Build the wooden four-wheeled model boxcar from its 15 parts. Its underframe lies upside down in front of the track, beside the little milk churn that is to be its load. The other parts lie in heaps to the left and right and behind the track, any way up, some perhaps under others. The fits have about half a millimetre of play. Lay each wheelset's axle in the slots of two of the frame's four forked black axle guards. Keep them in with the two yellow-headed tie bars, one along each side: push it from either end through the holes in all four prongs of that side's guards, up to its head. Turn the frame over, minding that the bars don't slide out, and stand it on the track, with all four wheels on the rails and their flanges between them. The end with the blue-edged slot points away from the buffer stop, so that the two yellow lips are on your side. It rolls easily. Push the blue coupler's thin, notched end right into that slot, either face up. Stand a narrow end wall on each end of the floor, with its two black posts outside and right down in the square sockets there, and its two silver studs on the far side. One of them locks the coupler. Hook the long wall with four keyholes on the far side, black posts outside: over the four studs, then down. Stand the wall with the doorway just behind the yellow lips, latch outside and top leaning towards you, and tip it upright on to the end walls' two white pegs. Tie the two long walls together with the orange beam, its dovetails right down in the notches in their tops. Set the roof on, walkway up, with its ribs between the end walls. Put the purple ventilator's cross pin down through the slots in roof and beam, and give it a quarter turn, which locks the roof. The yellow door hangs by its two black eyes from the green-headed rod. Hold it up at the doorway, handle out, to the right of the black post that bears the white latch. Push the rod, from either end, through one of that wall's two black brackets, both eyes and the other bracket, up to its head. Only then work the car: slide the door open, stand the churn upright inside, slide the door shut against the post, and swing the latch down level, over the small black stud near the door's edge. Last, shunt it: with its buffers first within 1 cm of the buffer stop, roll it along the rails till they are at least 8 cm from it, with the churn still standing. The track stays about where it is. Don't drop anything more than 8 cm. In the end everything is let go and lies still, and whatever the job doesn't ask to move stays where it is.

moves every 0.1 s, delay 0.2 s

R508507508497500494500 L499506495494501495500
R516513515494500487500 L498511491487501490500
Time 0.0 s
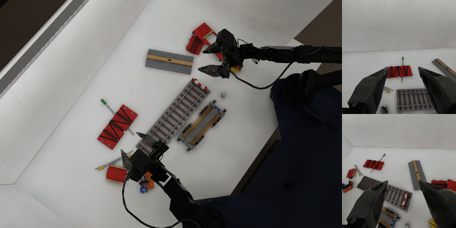C578 R523759353418556514528518594069 L464756281438542566568488572069

R522517525494502484500 L495515485485499488500
R523516529496504485500 L493516482485498488500
R517510522498504490500 L493511487490498492500
R517510522498505489500 L493514485489498491500
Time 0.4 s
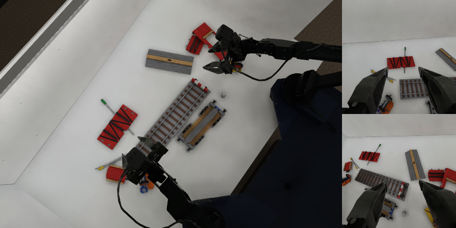C578 R530766358428569510532520592069 L464762277444558559567490573069

R518511524497506488500 L493517483488498489500
R514508521498506491500 L493513486491497492500
R516509523498506490500 L493514485490497490500
R517510523498506488500 L493516484489497489500
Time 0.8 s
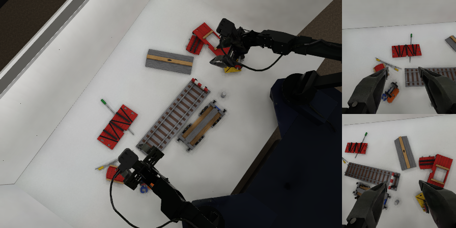C578 R538773366443581511543519588069 L463769270452574547564493577069

R513507520498505491500 L493511487492497491500
R512506519498505491500 L494510488492498492500
R511505518498505490500 L494509489491498491500
R512505518499505490500 L494510489491498491500
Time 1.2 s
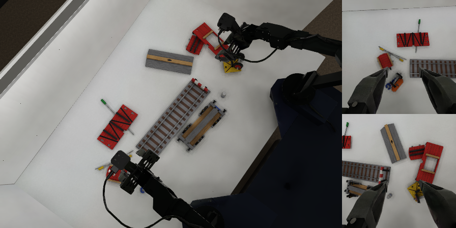C578 R544777371455589510550515585069 L462775265461585536561494579069

R510504517500504491500 L494508490492498492500
R507502514500503492500 L494505492493498492500
R505500512500502493500 L495503494494499493500
R504500511500502494500 L495502495495499495500
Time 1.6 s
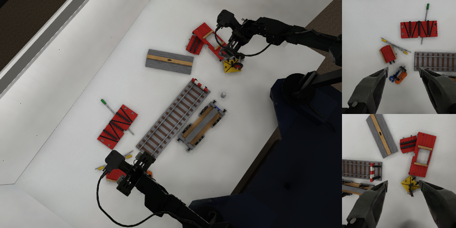C578 R549781375468594510556510582069 L462780261471592525560497580069

R503499511500502495500 L496502496496499496500
R500497509 L495499498498499498500
R501497508502501495500 L495499497496499495500
R501497509502500491500 L496500497493500492500
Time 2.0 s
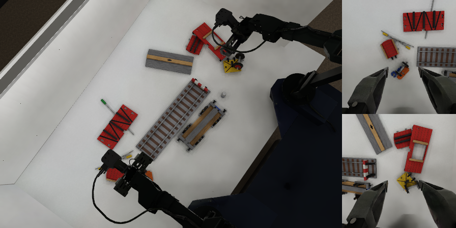C578 R551782377476597509558507581069 L462781259477595520560498580069

R502498509502499489500 L496501496492501491500
R499496505502499494500 L496498498495500495500
R497495503 L496496500
R495494503 L495495501
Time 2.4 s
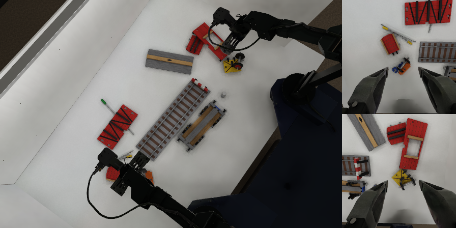C578 R553783379488599510559499581069 L462783257488599511560499580069

R494494503 L496496501
R494494502 L496496501
R496495502 L496495501
R498497501 L497496501
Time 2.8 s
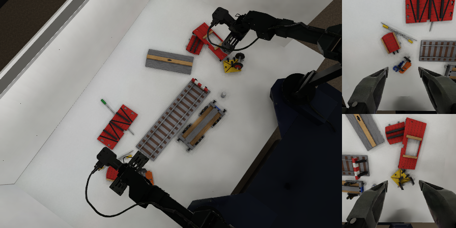C578 R552783380488599511558499581069 L461783257488599510560499580069

R499498501 L498498500
R499498501 L499498501
R499498501
R499498501
hold
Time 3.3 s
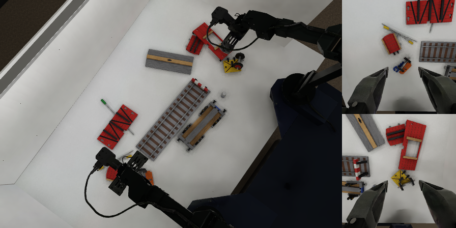C578 R552782380487599511558498581069 L461782257487599511560499580069

hold
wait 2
R502501499499508499460 L501500501500504507500
R503501499498516499460 L503501501500508513500
R505503497497520499468 L509505504501512516500
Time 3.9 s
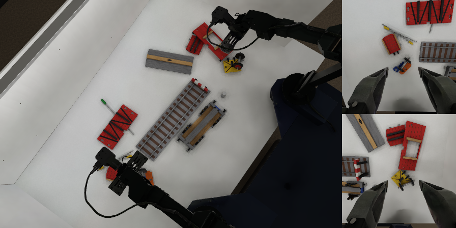C578 R552782380487599511560499580063 L460782257486598511560500580069

R508505497497520499487 L514508505500515516500
R511508495497521499495 L518510507501516515500
R515511493496521498500 L521512508501517514500
R518514492496521498500 L525514509502519512500
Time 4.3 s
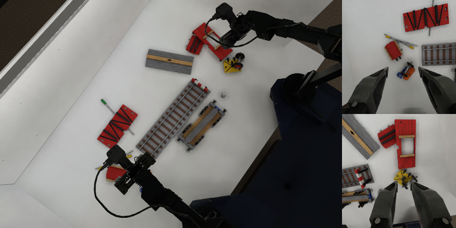C578 R553782380491599512580500560024 L462782259467593517570513570069

R520515492496521498500 L528515510502520510500
R521516493496522498500 L531516511503520509500
R521517493496522498500 L533517512503521507500
R521519493496522498500 L536518513503522505500
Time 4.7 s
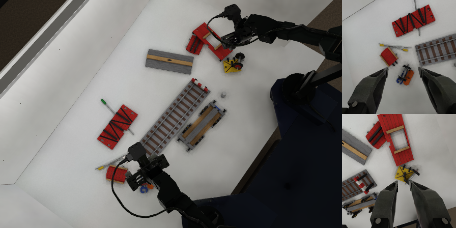C578 R557786378494599510592501540024 L469785263459587527580520556069

R521520493496522498500 L537519512503522504500
R520520493496522498500 L539520513504522502500
R519521493496521497500 L541521513503523500500
R517522493495521497500 L542521513503522498500
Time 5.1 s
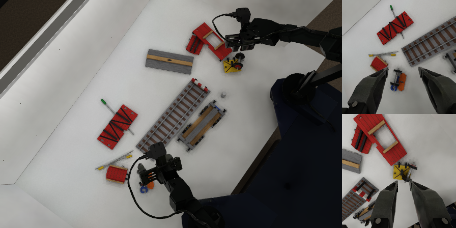C578 R562790377497600508599502513024 L480789268461581543590524536069

R515523494495522497500 L543523512503522496500
R512517495496514498500 L530518506501515496500
R510521495497510498500 L531518506501515495500
R509528496497510498500 L535520507501517493500
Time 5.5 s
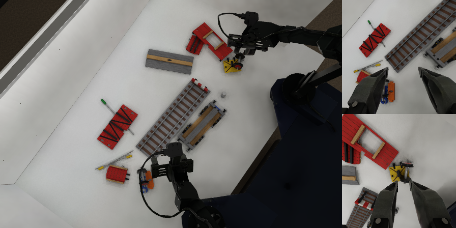C578 R566796376500600505599501485024 L493794275475578557597522512069

R508523496497508497500 L530517504500513494500
R508515495497504497500 L531517504501513492500
R507508495498501498500 L536519506501515489500
R507506496 L540520508502517486500
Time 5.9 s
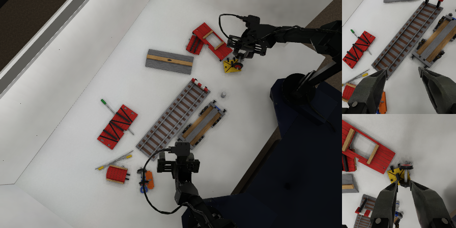C578 R566801376501600504597500477024 L501797279489577563599516498069

R508506495 L537518507502515486500
R508506495498500497500 L527512505502511489500
R506504497 L522510504502509489500
R504502498 L519509503502508488500
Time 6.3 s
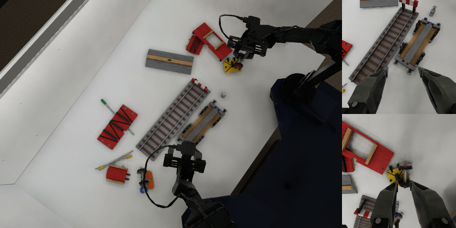C578 R567802375501600504597500477024 L513802283511574566598502481069

R503501499 L516509502501506488500
R502501499 L512507501501504491500
L511506500501504491500
L511506499501503490500
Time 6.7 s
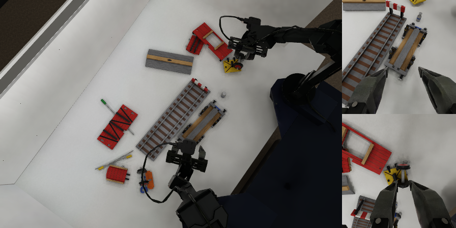C578 R568803375502600503597498477024 L517804285524570567596492474069

L510505499501503489500
L511505499501503489500
L511505498503503485500
L510504498504503481500
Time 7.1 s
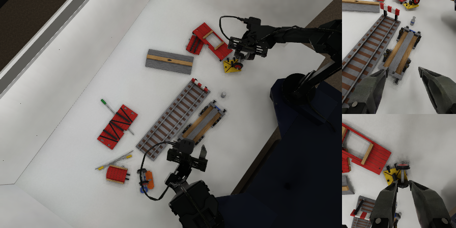C578 R568803374503600503597498477024 L521805286536564568593481469069

L506502497503501486500
L504501497501500493500
L505502496
L505502496
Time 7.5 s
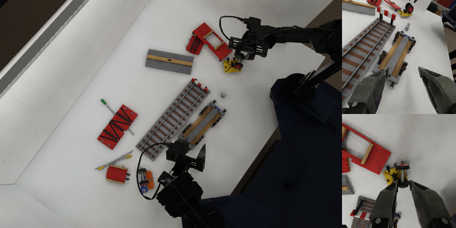C578 R568803374503600503597498477024 L522805287545555570589469467069

L505502496
L504502496
L504501496
L503501497
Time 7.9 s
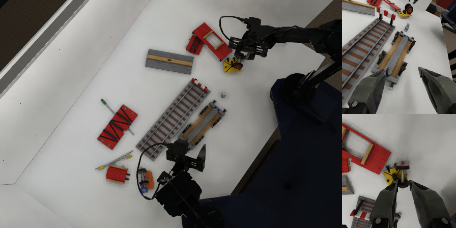C578 R568803374503600503597498477024 L522806287546555570589468467069

L503501497
L502501498
L501500498
hold
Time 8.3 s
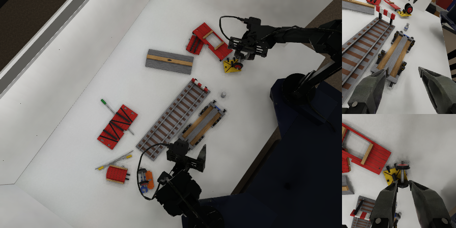C578 R568803374503600503597498477024 L523806286547555570588467467069

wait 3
R499508500
R499514500
R499516500
R499514500
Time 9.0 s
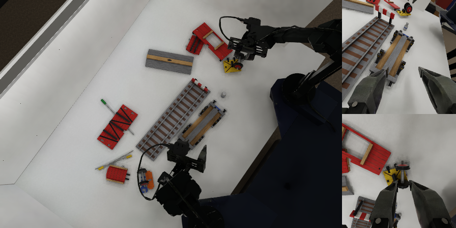C578 R568804374503600503597498477024 L523806286547555569588467467069

R500512500
R500510500
R500506500
R501506500
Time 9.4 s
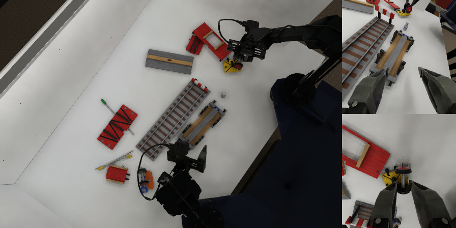C578 R568809375503600503597498477024 L523806286547555569588467467069

R500507501
R500509500
R500508500
R500504500
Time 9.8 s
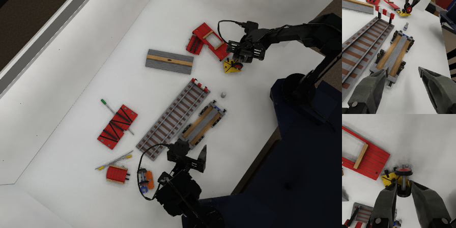C578 R568812375503600503597498477024 L523806286547555569588467467069

R501502500
hold
hold
hold
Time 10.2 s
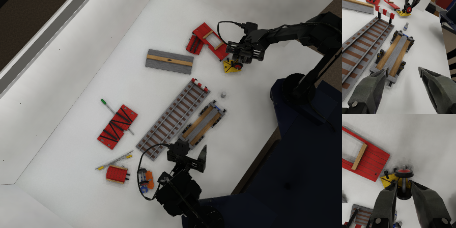C578 R568813375503600503597498477024 L523806286547555569588467467069

R501500500501500500477
R500500500501500500477
R500500500501500500490
R500500500500500500495
R500500500500500500495
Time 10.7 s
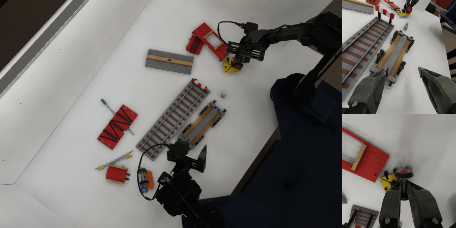C578 R568813375503600503597498477007 L523806286547555569588467467069

R500499500500500500495
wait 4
R500484500
R499469500
R498461500501497501495
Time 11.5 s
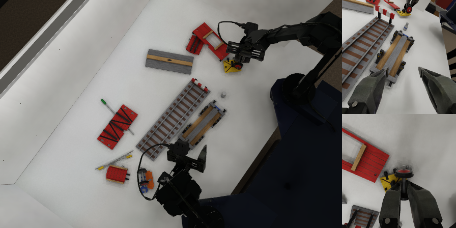C578 R568812375503600503597498476007 L523806286547555569588467467069

R495460501502493502495
R489466492503486502495
R484471483503481502495
R478478474504479502495
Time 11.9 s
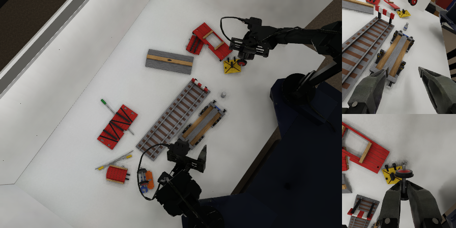C578 R569801373503600504598498481007 L523806286547555569588467467069

R476483470504480501495
R478488470503483501495
R479491469502486501495
R478493468502487501495
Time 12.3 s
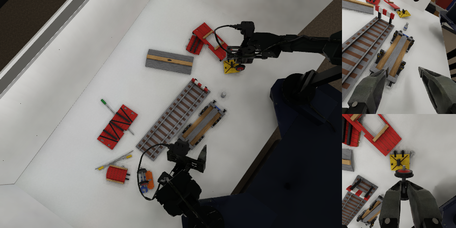C578 R564794364501600507600499504007 L523806286547555569588467467069

R476494465503486501495
R481495476502490501495
R480495476502490502495
R478497473502490502495
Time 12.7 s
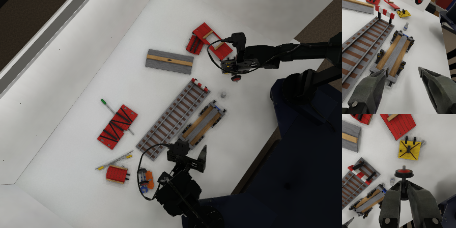C578 R558792353499600509598499520007 L523806286547555569588467467069

R474497465503486501495
R480498475502490501495
R481499475502490501495
R478501472502489501495
